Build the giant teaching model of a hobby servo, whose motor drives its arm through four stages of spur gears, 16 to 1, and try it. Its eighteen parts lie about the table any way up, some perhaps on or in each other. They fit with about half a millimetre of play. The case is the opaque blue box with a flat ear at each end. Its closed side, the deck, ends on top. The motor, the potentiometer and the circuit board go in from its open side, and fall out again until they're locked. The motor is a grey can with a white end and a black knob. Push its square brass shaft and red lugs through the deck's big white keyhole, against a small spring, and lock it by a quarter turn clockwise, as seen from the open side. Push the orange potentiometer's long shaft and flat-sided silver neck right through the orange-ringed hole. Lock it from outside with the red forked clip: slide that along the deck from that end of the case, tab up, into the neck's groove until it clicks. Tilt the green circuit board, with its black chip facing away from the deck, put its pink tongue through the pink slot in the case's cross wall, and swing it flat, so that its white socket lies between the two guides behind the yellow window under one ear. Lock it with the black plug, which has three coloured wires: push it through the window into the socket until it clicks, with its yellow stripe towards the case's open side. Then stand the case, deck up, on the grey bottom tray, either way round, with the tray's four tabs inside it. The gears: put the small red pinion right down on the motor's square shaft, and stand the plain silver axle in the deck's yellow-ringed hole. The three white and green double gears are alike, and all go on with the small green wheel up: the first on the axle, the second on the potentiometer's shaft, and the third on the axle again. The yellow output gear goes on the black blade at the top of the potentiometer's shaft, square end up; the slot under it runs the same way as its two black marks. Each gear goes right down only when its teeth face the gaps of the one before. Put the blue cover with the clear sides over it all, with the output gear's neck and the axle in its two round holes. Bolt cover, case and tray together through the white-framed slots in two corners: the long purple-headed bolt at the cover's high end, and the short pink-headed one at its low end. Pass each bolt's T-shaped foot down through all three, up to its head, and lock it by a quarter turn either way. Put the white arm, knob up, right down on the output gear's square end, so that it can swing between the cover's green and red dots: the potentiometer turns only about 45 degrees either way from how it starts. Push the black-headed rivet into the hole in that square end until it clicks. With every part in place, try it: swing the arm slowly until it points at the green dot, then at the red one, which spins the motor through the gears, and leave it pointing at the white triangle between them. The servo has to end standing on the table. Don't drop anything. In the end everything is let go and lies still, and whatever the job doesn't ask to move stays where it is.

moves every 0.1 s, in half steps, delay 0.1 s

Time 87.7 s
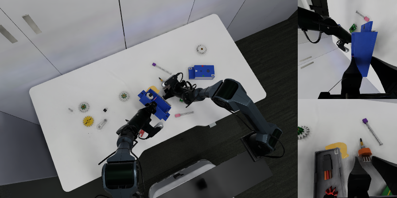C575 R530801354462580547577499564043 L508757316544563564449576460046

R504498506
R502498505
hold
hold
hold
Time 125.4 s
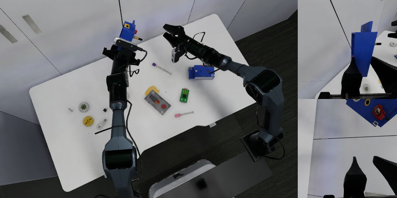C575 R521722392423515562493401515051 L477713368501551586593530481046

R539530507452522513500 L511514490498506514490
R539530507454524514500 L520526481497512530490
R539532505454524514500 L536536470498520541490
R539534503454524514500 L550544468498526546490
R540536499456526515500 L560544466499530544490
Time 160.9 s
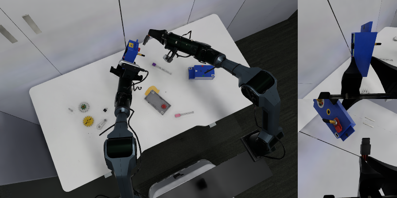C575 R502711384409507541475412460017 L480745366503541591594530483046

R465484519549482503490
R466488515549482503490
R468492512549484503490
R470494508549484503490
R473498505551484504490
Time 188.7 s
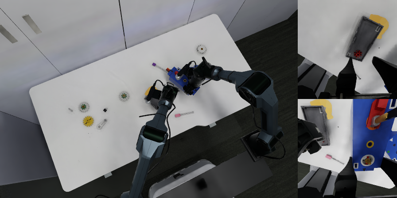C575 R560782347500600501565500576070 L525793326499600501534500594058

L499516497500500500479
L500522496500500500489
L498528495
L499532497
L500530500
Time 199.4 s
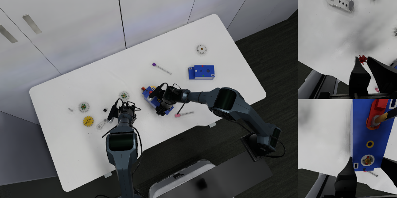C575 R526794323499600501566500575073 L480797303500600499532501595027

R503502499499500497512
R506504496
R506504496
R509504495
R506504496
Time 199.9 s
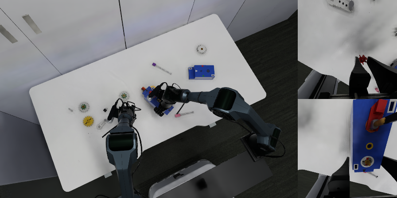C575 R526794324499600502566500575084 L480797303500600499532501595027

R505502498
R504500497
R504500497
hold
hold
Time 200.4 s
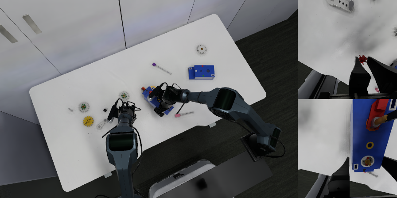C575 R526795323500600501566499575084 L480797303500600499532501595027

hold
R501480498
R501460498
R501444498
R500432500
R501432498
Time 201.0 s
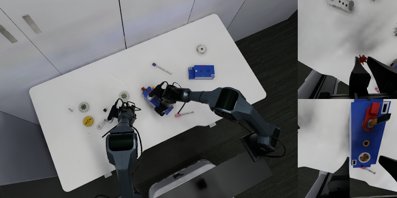C575 R526788324500600501566499575084 L480797303500600499532501595027

R504434497
R532424506502504501500 L525470523502506501490
R558410518505508504500 L549442545503512499490
R575420524506514505500 L567430556500514500490
R580434531508518506500 L568432552496510500490
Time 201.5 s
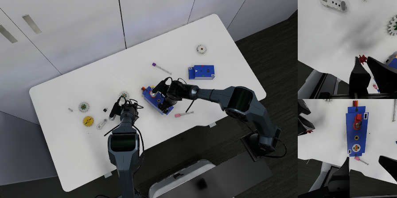C575 R533773325499600502569499573084 L485791309500600501538499593027

R578450532511518505500 L565442541491508500490
R575456533512518508500 L565454535489506499490
R572456536514518509500 L570464530487506500490
R572458536514518509500 L573472528487506500490
R573458537515518509500 L578480521489508499490
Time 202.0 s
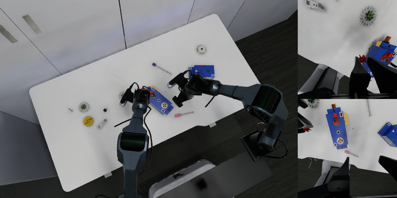C575 R549763330498600508577497563084 L498781319499600498544503590027

R574460535515518509500 L581486520496510498490
R574460535515518509500 L584490519499512497490
R574462535514518509500 L587500517502514496490
R576462536514518509500 L589506513502514496490
R576464536514518509500 L589512509502516496490
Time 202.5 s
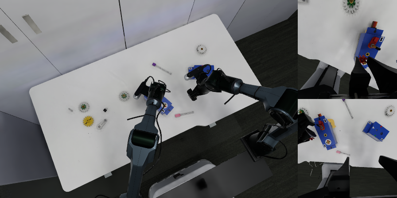C575 R565755335495599516585496552084 L514779324499600500554501584027

R577464534514516509500 L570522502499512497490
R577464534514516509500 L551530500499506497490
R577464534514514509500 L536536499496504498490
R577464534514512507500 L522526499
R578464532514512507500 L515514501
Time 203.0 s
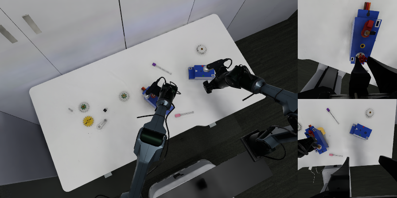C575 R582748342494597523592496540084 L524785324499600499559501580027

R571466529512512508500 L510504502
R550476521510508507500 L510500502
R540480519506504505500 L510500502
R534482516505502504500 L510502502
R535482514505502503500 L508502502
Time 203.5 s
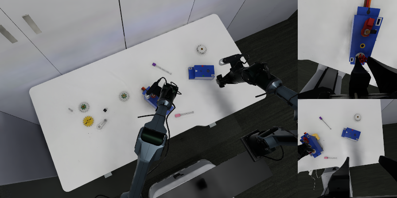C575 R592744346493596528594497534084 L524785325499600500559501580027

R530482512 L505502498
R524484509
R522488506
R517488506503500504500
R515486509
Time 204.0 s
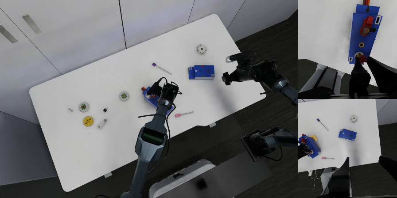C575 R598741348493595529594497533084 L525786325500600500559500581027

R515486509
R515486509504502502500
R510488507
R504490506
R500490504
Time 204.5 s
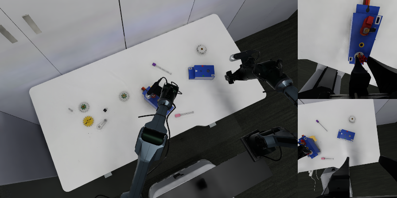C575 R601740348492595529595498532084 L525786325500600500559500581027

R500492504
R500492504
R500492504
R500492504
R500496504
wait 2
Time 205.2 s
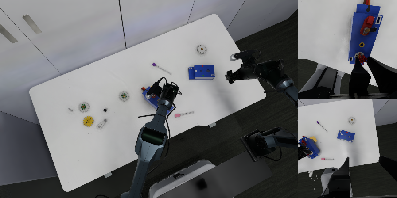C575 R601739349492595530595498532084 L525786325500600500559500581027

hold
L501502498
L502506496501498503490
L502508496
L501508498
L500508504
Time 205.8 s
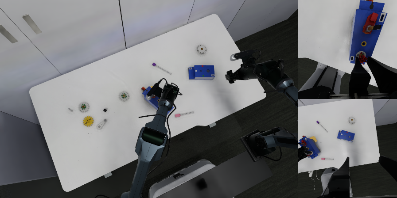C575 R601739349492595530595498532084 L526787323500600498558501582027

L498508508
L498510508
L498510510
L498508510
L498508508
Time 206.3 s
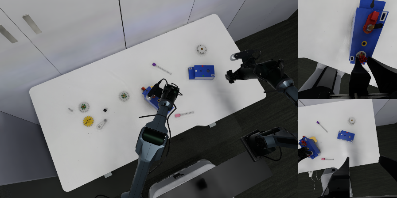C575 R601739349492595530595498532084 L526787323500600499558501582027

L497508507
L497508507
L497508505
L496508503
L497508501
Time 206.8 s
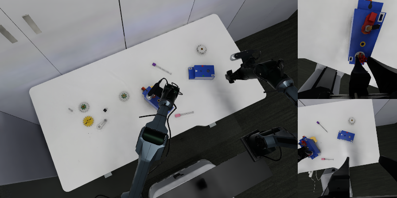C575 R601739349492595530595498532084 L526787324500600500558501581027

L496508498
L498502499
L500494500
L500490500
L500492500
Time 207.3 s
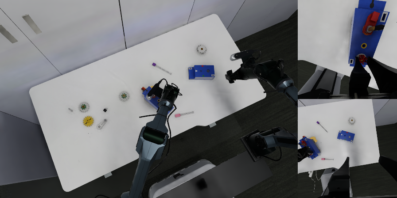C575 R601739349492595530595498532084 L526789324499600500558501581027

L500492500
L500492500
L500492500
L500494500
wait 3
L500504500
L498508499
L499510497
L499512497
L498512499
L499510497
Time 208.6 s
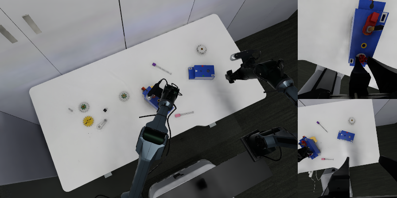C575 R601739349492595530595498532084 L526789324499600500558501581027

L499510497
L499510497
L499508497
L499508497
L498506499
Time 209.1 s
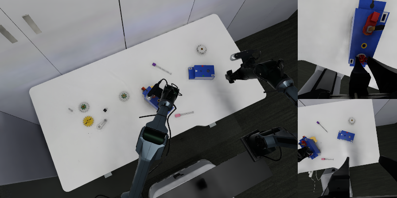C575 R601739349492595530595498532084 L526789324499600500558501581027

L498506499
L499506497
L498506499
L498504499
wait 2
L498502499498500499514
L500502500498500499508
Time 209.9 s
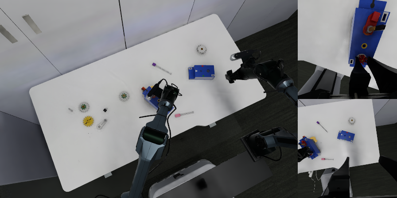C575 R601739349492595530595498532084 L526790324499600500558501581029

hold
L501496503
hold
hold
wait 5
L501480498500500500518
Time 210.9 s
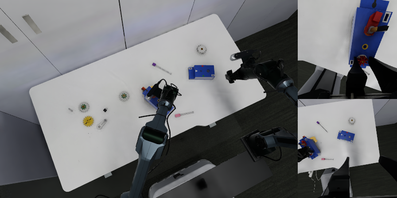C575 R601739349492595530595498532084 L525790324499600499558501582035

L500464500500502500518
L502448501502502501509
L503436504
L470422503505498498500
L435414503505498498500
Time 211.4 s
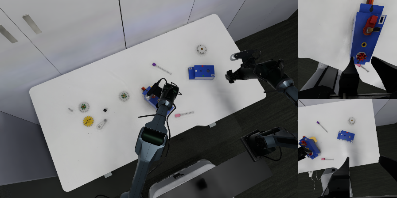C575 R601739349492595530595498532084 L524783324499600499558502581052

L415426498504504495500
L405446495504510497500
L411462491502518496500
L416470491504520497500
L419472493506522496500
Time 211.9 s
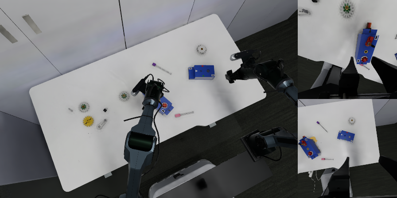C575 R601739349492595530595498532084 L506772323501600499563500578052

L418472497506522496500
L416476500508522497500
L416478500510522498500
L416480500510520498500
L416482500511520496500
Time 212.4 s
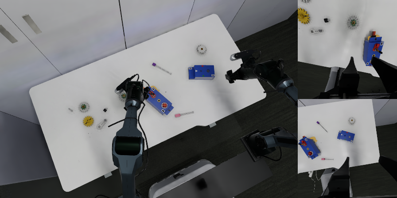C575 R601739349492595530595498532084 L488768321504600500573497568052

L415484502512520497500
L414486499512522499500
L444490502511514501500
L444492502511514501500
L437492503513516501500
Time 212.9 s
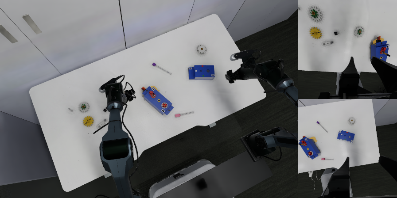C575 R601739349492595530595498532084 L472767320506600503581493559052

L422492501513520501500
L439492502510514502500
L439494502512514503500
L433496506514516504500
L421496507515520505500
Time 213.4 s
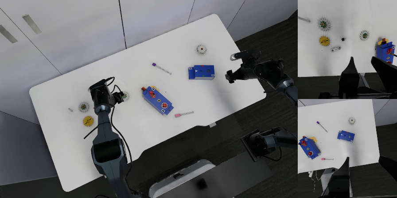C575 R601739349492595530595498532084 L460767319507600506586491550052

L410500504515520505500
L407504505514520507500
L408508508514522507500
L410512509514522509500
L410512509514522509500
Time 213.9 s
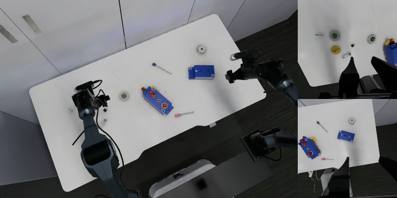C575 R601739349492595530595498532084 L443768318507599512592489537052

L411514507515522511500
L411516507515522511500
L410518509514524513500
L410520509514524513500
L410524509514524513500
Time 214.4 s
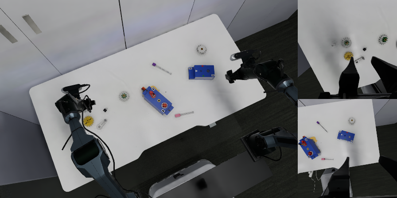C575 R601739349492595530595498532084 L423773317504598518598492519052

L413526508513522515500
L419526508513520515500
L441518508510514511500
L453518511509508509500
L461518513507504508500
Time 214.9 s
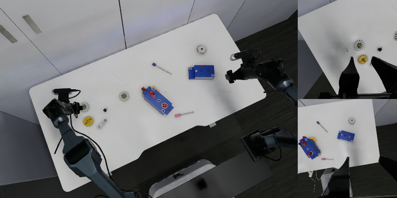C575 R601739349492595530595498532084 L410779316502598522600497506052

L465518513506502505500
L468516512506500505500
L472512509506498505500
L476508509505498504500
L478506510505500504500
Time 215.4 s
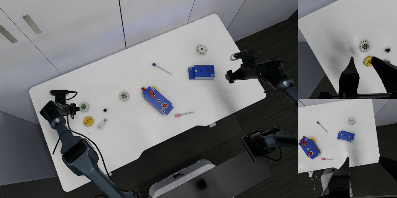C575 R601739349492595530595498532084 L405784317501597523600498505052

L480506510505500504500
L481506507505500504500
L484506506
L488502507
L489498508
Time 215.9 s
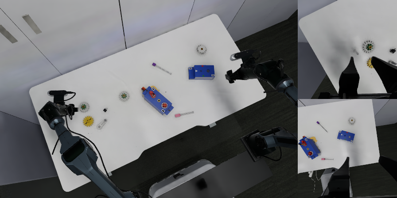C575 R601739349492595530595498532084 L402786317500597524600499505052

L493494510
L494494508
L494494508
L494496508
L495496506
L496496505
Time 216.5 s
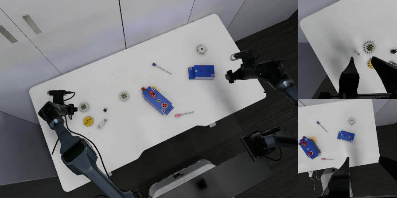C575 R601739349492595530595498532084 L402786317499597525600500505052

L498498504
hold
hold
hold
hold
L503514504500500500478
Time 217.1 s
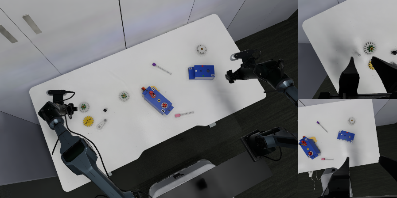C575 R601739349492595530595498532084 L401786318498597526600500505052

L504526506500500500478
L505534509500500500489
L505536509
L504528511
L503520512
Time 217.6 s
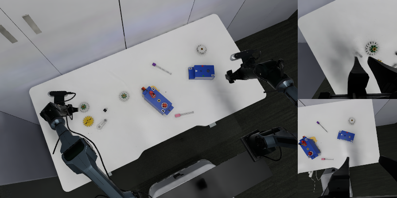C575 R601739349492595530595498532084 L401791318498597525600500506031

L503518512
L504518511
L504518511
L505516509
L505508509
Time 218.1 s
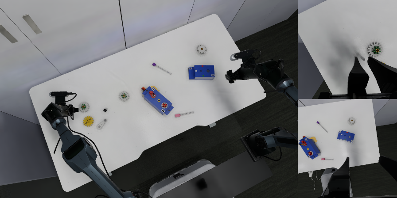C575 R601739349492595530595498532084 L401795318498597525600500506031

L505504509
L505500509
L505500509
L505502509
L504502506
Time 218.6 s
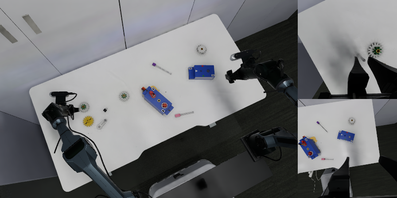C575 R601739349492595530595498532084 L401795319498597526600501506031

L503502504
hold
hold
hold
L500500500500500500470
L501500498500500500470
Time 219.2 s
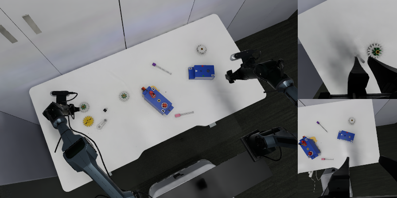C575 R601739349492595530595498532084 L401795320498597526600501505024

L500500500500500500484
L501500498500500500494
L501500498500500500494
L501500498500500500494
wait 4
L503476499
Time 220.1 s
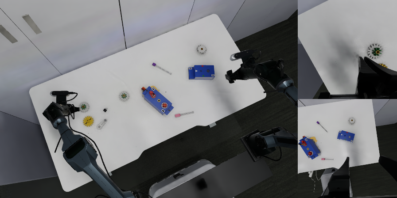C575 R601739349492595530595498532084 L401795320498596526600501505007

L503452499
L535434501498508499494
L569422504498518499494
L592440506498526499494
L598458508498532499494
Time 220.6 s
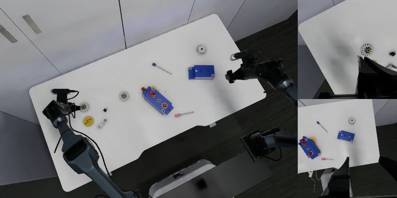C575 R601739349492595530595498532084 L409784320500597526600500499007

L591472509500532500494
L583476510502530501494
L583474512502530501494
L584474513502530501494
L584474513502530501494
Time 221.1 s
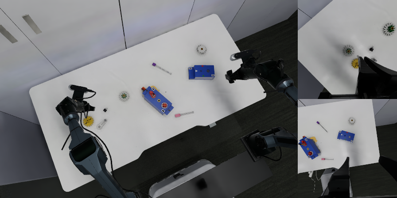C575 R601739349492595530595498532084 L426780321506597525598499480007

L584476513502528501494
L584476513502528501494
L586476514502526501494
L587476512504526502494
L587476512504526502494
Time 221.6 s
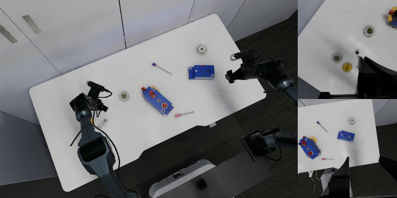C575 R601739349492595530595498532084 L446776323512597523591499459007

L587478512502526501494
L585478511502524501494
L585478511502524501494
L586478509500524500494
L588480510499524502494
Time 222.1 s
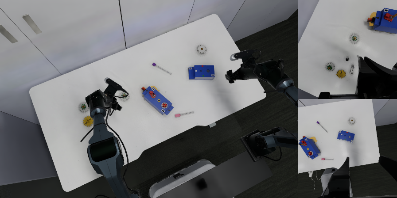C575 R601739349492595530595498532084 L464772326515596522583499445007

L589480509499524502494
L558486503499518502494
L557488500497516501494
L563488498497518501494
L579486502497522501494
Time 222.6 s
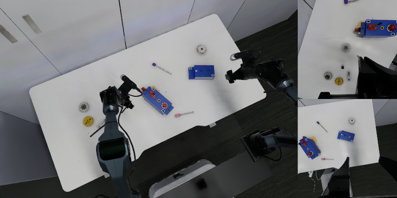C575 R601739349492595530595498532084 L478770328518596521575500434007

L559486501497516501494
L558486503497516501494
L563484507499516502494
L577484510498520504494
L586490509498522504494
